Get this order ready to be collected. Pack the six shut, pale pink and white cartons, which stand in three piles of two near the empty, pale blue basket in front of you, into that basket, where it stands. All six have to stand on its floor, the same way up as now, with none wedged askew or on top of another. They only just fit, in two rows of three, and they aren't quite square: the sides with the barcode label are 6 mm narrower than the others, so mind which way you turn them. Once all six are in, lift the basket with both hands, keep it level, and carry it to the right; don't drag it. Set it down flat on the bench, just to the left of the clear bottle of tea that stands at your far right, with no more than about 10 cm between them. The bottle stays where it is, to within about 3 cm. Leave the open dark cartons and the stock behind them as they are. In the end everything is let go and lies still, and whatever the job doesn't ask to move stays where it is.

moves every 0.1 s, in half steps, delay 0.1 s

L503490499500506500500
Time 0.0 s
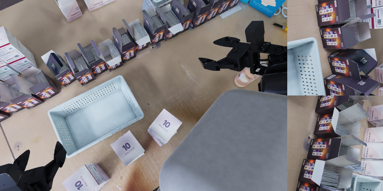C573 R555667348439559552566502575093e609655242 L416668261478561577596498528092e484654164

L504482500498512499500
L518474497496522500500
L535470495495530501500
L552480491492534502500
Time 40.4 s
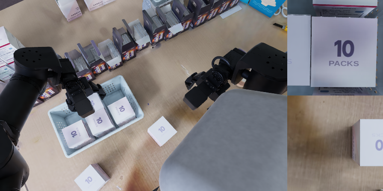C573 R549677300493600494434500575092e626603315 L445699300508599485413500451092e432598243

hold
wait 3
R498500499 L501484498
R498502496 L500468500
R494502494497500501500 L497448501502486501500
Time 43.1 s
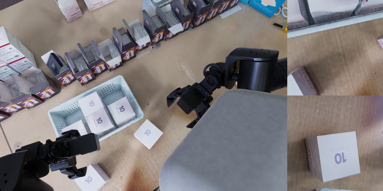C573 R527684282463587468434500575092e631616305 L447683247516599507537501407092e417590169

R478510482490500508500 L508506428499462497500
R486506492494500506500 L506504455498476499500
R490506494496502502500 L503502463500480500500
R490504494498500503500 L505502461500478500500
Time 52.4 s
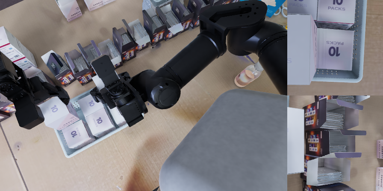C573 R465666316465574557585500552083e561605323 L424668287510598485414501448083e419592225

R495502509500506500490 L488498512501506503490
R496498507e483472502 L493500508
Re485472503 L500498504
R499496502 L502498504
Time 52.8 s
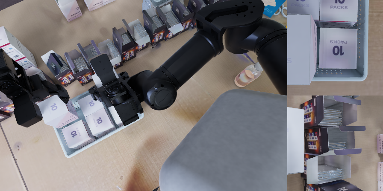C573 R464666317467574558587500549083e558602323 L422668288509598485413500450083e421590228

L502498504
L502498504
L502498504
L502498504
hold
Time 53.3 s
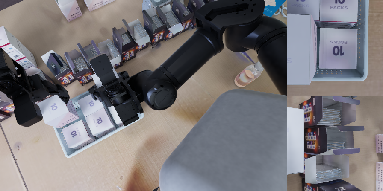C573 R464666317467574558587500550083e558601323 L422668288509598485413500451083e421590228

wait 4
R501514498 L499514502
R503528495501502498490 L496530502
R507556492 L499554497
R506572494e488524488 L503570495
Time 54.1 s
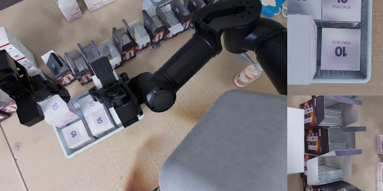C573 R464672315467574558587500549083e557604322 L422675289508599485413500450083e422594229

R509576496e491524488 L506570494
R508572498 L507568492
R506568497 L506562494
R506562497 L506556494
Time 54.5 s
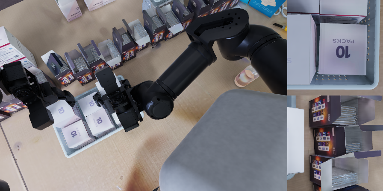C573 R464685315467574559587500549083e555609319 L422687288508599485413500450083e424599231

R505550499 L505544496
R505536499 L503532495
R504528500 L503526495
R503526499 L502524497
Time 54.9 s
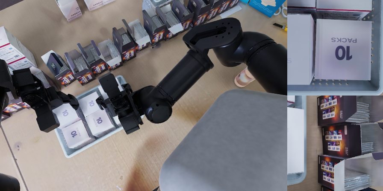C573 R465691314467574558587500549083e555613318 L423693288508599485413500450083e425603232

R503524499 L502522497
R503520499 L502518497
R502516501 L502514497
R503516502 L502514497
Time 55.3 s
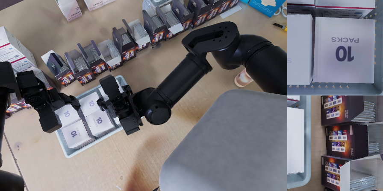C573 R465695315467574559587500549083e554615317 L423697288509599485413500450083e426604233

R503516499 L500514496
R503516499 L500514496
R503514499 L500512496e499494502
R504510500 L502508497e497492501
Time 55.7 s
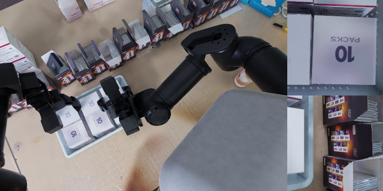C573 R465696314467574559587500549083e554615316 L423699287509598485413501450083e427604233

R504508500 L498502496
R504508500
R504508500
R504508500
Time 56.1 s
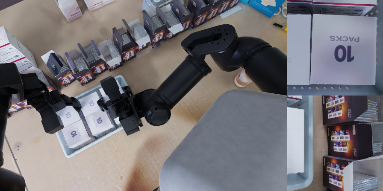C573 R465697314467574559587500549083e554616316 L423699287509598485413500450083e427604234

R504506500
R504506500
R504506500
R504506500500500500514 L500500500500500500514
R504506500500500500510 L500500500500500500510
R504506500499500497508 L500500500500500500508
R504506498 L500500500500500500505
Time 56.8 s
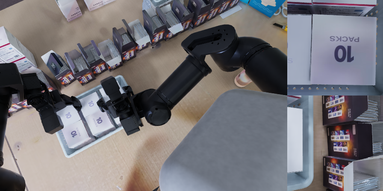C573 R465697315467574559587500549092e554616316 L423699287509598485413500450091e427604234

R503504499
hold
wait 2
R503488499
R503472499 L501498498
